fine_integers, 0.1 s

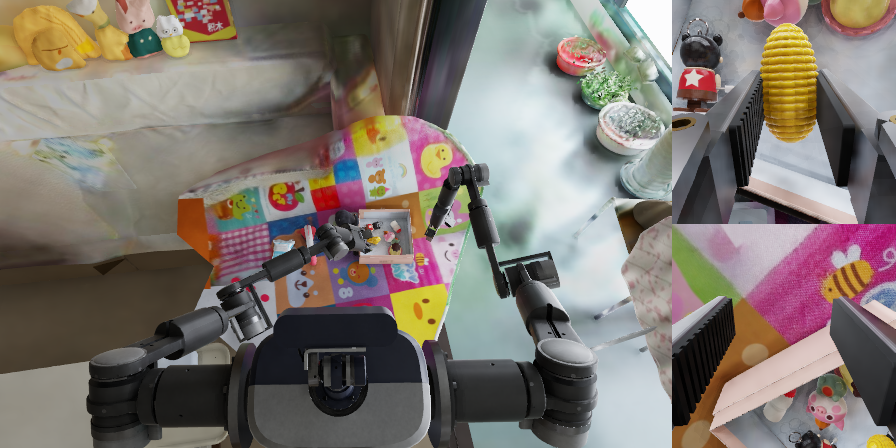R 591 -333 111, 0 1 -100, -84 55 1, 51. L 589 -118 54, 30 -48 -82, -94 -28 -18, 25. Camera -98 -9 1417, 49 1 -87, -1 -100 -2
59127,-33325,11117,14917,-27635,-105,5140,58878,-11771,5370,22203,-17477,8276,2548

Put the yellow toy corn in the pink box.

59148,-33335,11138,14913,-27639,-103,5290,58771,-11816,5279,22247,-17522,8216,4075
